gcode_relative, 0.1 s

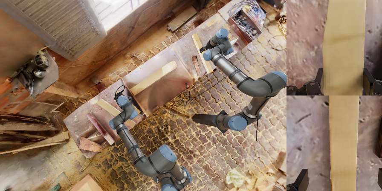R 618 -714 78, 0 0 -100, 38 92 0, 88. L 752 177 35, 0 0 -100, 11 -99 0, 51. Camera 588 119 1370, 8 -8 -99, -67 -74 0

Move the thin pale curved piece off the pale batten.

T1 G91 G1 X0.0 Y0.0 Z0.0 A0.0 B0.0 C0.0 S87.5
T2 G91 G1 X0.1 Y0.0 Z-3.8 A0.0 B0.0 C0.0 S11.3
